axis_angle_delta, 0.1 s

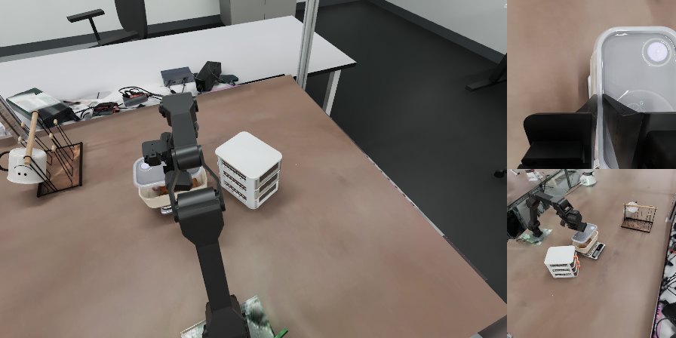R 420 22 154, 7 40 -91, 99 -11 3, 5. Camera -120 -1 736, 62 -26 -74, -39 -92 0

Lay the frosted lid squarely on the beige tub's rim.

position: 0.0 0.0 -0.9; rotation: -0.07 1.00 0.02 0.9; gripper: 0.0
